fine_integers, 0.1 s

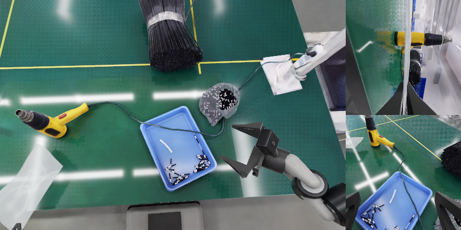R 425 -196 342, 50 77 -40, 84 -54 0, 89. L 233 490 77, 99 -8 -10, 10 0 99, 4. Camera 340 -22 852, 32 -6 -95, -8 -100 3
42537,-19612,34210,-19904,-10911,-12991,8883,23320,48950,7681,13199,12232,10966,359

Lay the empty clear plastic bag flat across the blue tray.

42538,-19621,34191,-19910,-10914,-12988,8958,23255,46521,8184,13778,11443,10304,0
